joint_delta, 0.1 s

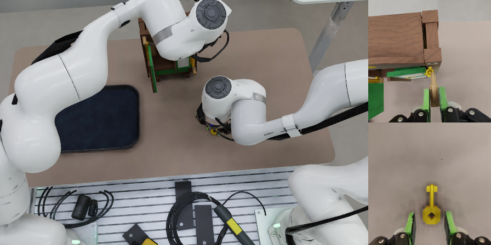R joints -66 45 104 -148 -59 119 111, 341 -161 21, 8 -5 -100, -50 -87 0, 40. L joints -16 29 -50 -76 51 106 -73, 539 -111 278, 49 3 -87, 7 -100 0, 10. Camera -163 -29 1156, 43 -2 -90, -8 -100 -1

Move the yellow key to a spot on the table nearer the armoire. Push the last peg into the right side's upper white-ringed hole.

R500447536478460507565499 L495509506514506498506490
